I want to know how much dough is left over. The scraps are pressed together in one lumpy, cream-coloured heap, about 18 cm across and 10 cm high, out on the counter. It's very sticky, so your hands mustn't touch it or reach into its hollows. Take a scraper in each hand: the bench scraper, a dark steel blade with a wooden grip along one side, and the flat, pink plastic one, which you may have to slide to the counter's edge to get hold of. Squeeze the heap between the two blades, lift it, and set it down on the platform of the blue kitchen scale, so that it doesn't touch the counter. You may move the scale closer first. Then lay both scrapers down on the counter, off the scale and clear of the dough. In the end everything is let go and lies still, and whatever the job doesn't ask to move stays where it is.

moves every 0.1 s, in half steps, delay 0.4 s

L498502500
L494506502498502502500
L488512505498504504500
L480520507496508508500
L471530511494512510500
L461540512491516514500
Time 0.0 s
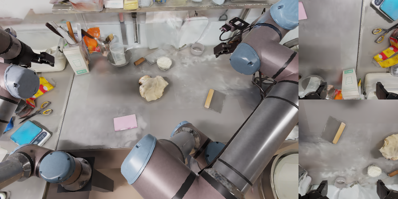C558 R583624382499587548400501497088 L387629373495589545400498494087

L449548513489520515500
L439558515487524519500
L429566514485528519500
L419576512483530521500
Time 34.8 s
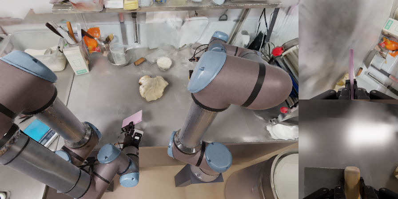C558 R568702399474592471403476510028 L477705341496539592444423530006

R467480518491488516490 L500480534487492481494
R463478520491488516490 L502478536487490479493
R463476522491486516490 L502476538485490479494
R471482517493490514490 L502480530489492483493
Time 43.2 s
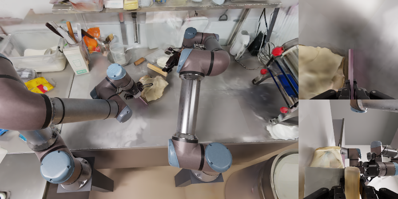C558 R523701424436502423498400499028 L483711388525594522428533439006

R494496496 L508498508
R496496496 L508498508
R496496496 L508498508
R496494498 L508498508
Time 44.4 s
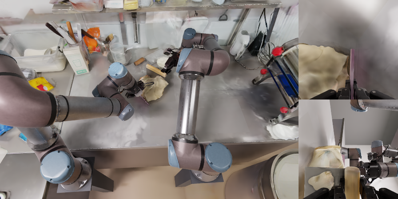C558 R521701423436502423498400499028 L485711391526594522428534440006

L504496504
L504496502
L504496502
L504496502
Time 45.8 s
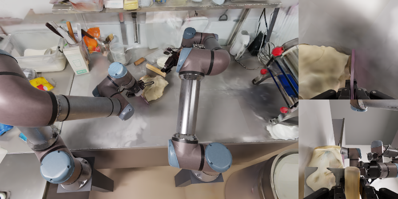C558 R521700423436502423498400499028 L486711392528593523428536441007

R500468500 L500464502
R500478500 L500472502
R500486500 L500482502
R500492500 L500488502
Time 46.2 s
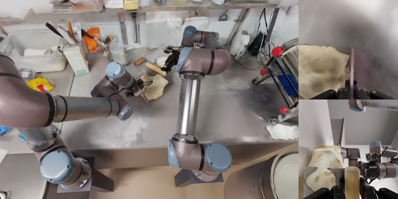C558 R521696423436502423498400499028 L486708392530592524428539442007

R500496500 L502492502
L502494502
L502494502
L502494502
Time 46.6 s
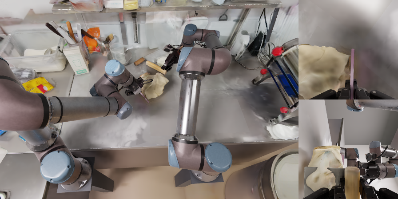C558 R521694423436502423498400499028 L486705392530592524428539442007

R496500498 L496494500
R490500496 L490494498
R480498491 L480494493
R473500489 L472496491
R465500486 L465496488502498498493
R459500484 L461496486
R457500482 L457496484
R455500482 L455496484
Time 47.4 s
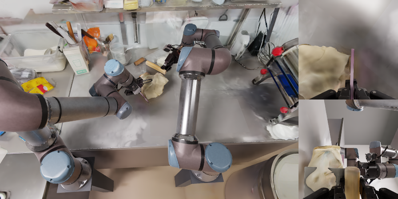C558 R519693422436502423498400499028 L484704391530592524428539442007

R453500482 L455496484
R463500484 L463496486
R463500484 L463496486
R463500484 L463496486
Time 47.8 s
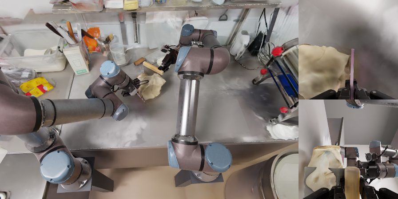C558 R515693420436502423498400499028 L480704389530592525429539442007

R459500484 L459496484
R457500482500498502490 L457496484
R455500482 L455498484
R463500486 L465498486
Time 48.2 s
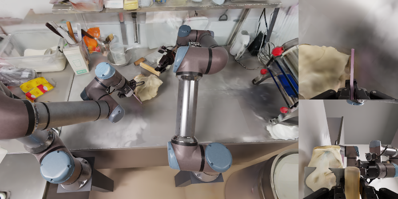C558 R510693418436502423498400499028 L475704387530592525429539442007

R463500484 L465498486502498498493
R461500484 L463498486
R459500484 L461496484
R455500482 L457496484
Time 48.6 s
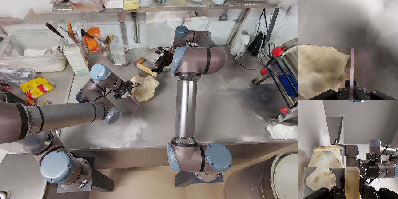C558 R505693416436502423499400499028 L470704385530592525429539442007

R455500482 L455496484
R463500484 L465496486
R463500484 L465496486
R463500484 L463496486
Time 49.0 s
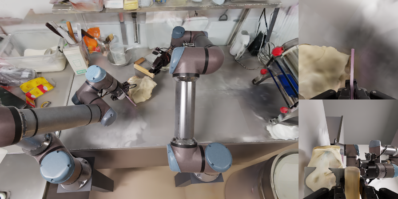C558 R500693415437502423499400499028 L465704383531592526430540441007

R459500484 L459496484
R455500482 L457498484
R453502482 L455498482
R463502484 L465498486
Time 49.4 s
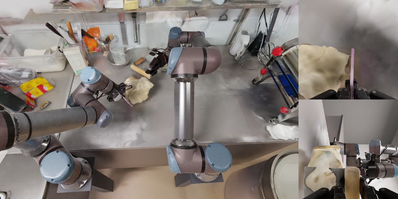C558 R496693413437502423499400499028 L461704382531592526430540441007

R463502484 L463498486502498498493
R463500484 L463498484
R459500484 L459498484
R457500482 L457496484
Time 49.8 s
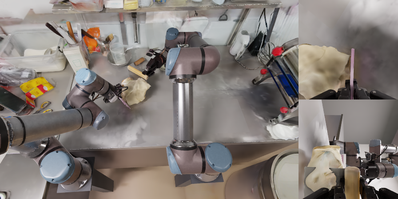C558 R490693411437502423499400499028 L456704380531592526430540441007

R455500482 L455496484
R463500484 L465498486
R463500484500498500490 L463498486
R461500484 L463498484
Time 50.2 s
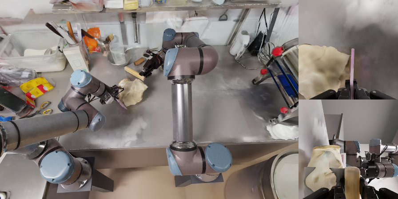C558 R486693409437502423499400499028 L451704378531591526430541441007

R459500482 L459498484
R455500482 L457498482
R455500482 L455498482
R463500484 L465498484
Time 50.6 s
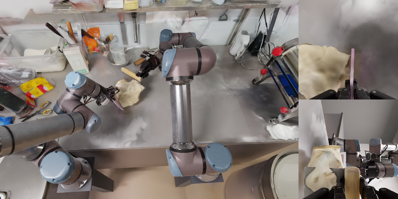C558 R481693407437502423499400499028 L447704376531591527431541441007

R463500484 L465498484
R463500484 L463498484502498498493
R459502484 L461498484
R455502482 L457498482
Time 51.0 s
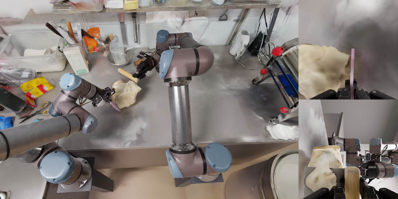C558 R476693405437502422499400498028 L442704374531591527431541441007

R455502482 L455498482
R463500484 L465498486
R463500484500498500490 L465500484
R463500484 L463500484
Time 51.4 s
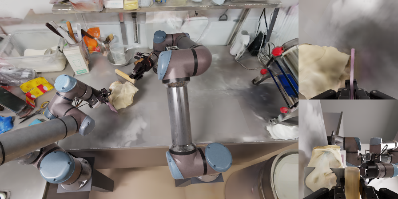C558 R472693403437502422499400498028 L437704372531591527431541441007

R459500482 L459500484
R455500482 L457498482
R453500482 L455498482
R463500486 L465498484
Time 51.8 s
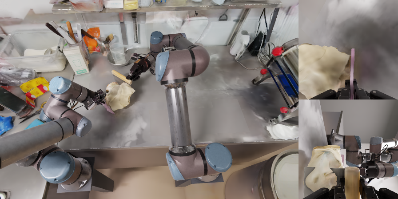C558 R467693402437502422499400498028 L433704370531591528431542440007

R463500486 L465498484
R463502484 L463500484
R459502484 L461500482
R455502482 L457500482502500498493
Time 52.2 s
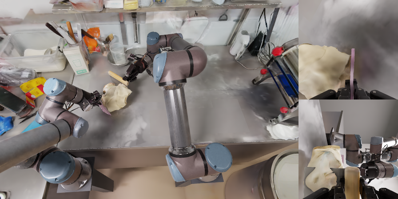C558 R462692400438502422499400498028 L427704368531591528431542440007

R453502482 L455500480
R463502486 L465500484
R463504484500498498490 L465500484
R463504484 L465500484
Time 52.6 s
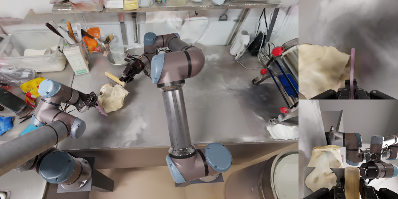C558 R457692398438502422499400498028 L423704366531591528432542440007

R459504484 L461500482
R455506482 L457500482
R453506482 L455500480
R463506486 L465500484
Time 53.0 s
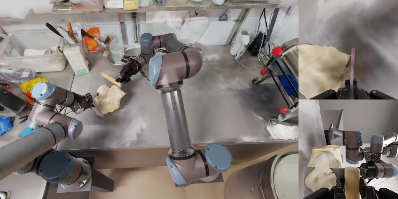C558 R453692396438502422499400498028 L418704364532590528432543441007

R463506486 L465500484500498498493
R463504486 L465498482
R459504484 L461498482
R459504484 L459500482
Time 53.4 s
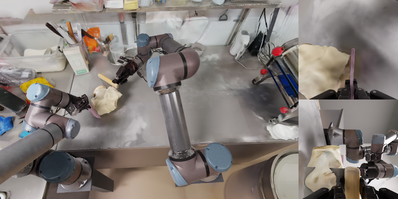C558 R447692394438503421499400498028 L413704362532590528432543441007

R459504484 L461500482
R463504484 L465500484
R465504486 L467500484
R469504486 L471500487
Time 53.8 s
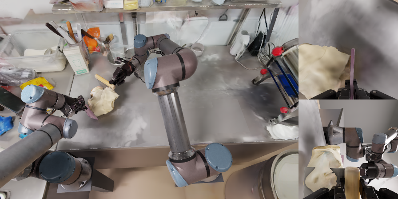C558 R443692392438503421499400497028 L409704361532590529433543440007

R471506489 L473500487
R473506489 L475500489
R476506491 L477498489
R478504493 L478498491
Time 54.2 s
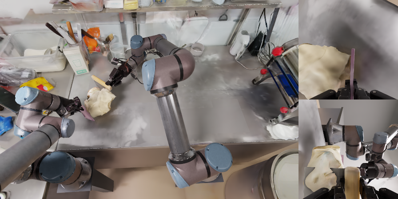C558 R439692390438503421499400498028 L405704359532590529433543440007

R480504493 L482498491
R482504493 L484498493
R482504493 L486498493
R484506495 L486498493
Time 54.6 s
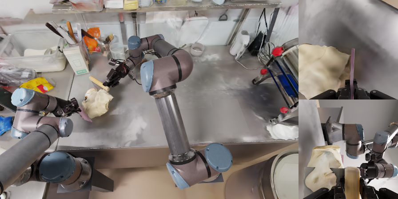C558 R435692389438503421499400498028 L401704357532590529433543440007

R486506495 L488498495
R488506495 L488498495
R488506497 L490498496
R490504498 L492498496
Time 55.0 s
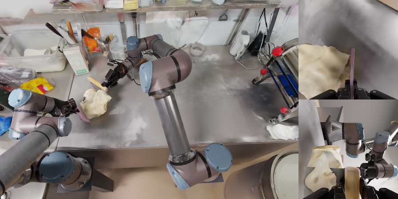C558 R433691388438503421499400498028 L399704356532590529433543440007

R490504498 L492500496
R492504498 L494500498
R492506498 L494500498502500498493
R492506498 L494500498
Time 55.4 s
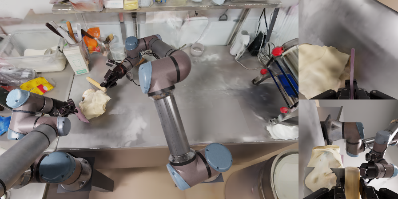C558 R432692388438503421499400498028 L398704356532590529433543440007

R492506498 L492500498
R490506498 L492500496
R490506496 L492500496
R490504496 L494500496
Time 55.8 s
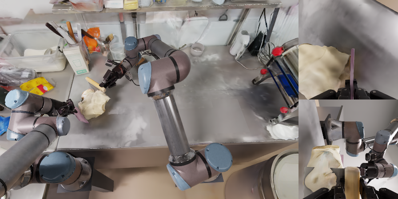C558 R431691387438503421499400498028 L397704356532590529433543440007

R492504496 L494500496
R494504496 L496500496
R496506498
R496506498
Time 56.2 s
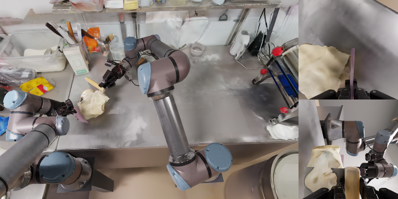C558 R430691387438503421499400497028 L396704355533590530433544440007

R498506500
R498506500
R498506500
R498506500
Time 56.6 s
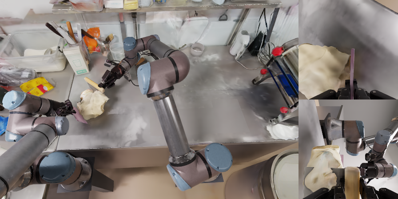C558 R430691387438503421499400498028 L396704355533590529433544440007

R498504500
R500504500
R494502498 L496498498
R488502493 L490496494
R481498489500498500490 L483494489502498498493
R473496485 L475490485
R467494480 L469488482
R463492478 L465488480504498496493
R461492476 L463486478
R459490476 L461486478
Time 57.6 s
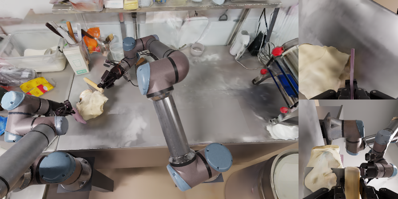C558 R428691386439503421499400497028 L394704354533590530433544440007

R459490476 L461486478
R463490478 L467486480
R463490478500500498490 L467486480504500498493
R463490478 L467486480
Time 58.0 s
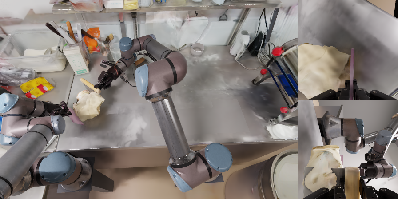C558 R424690383439503421499400497028 L390702351534589531434545440007

R461488476 L465486478
R459486476 L463484478
R459486474 L461484478
R463488478 L467486480
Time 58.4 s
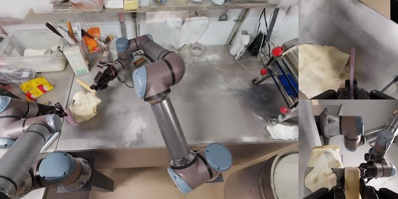C558 R419688381439503421498400498028 L385701349534589531435546440007

R463486478502500500490 L467486480502500498493
R463486476 L465486480
R461486476 L465486480
R459486476 L463486478502500496493
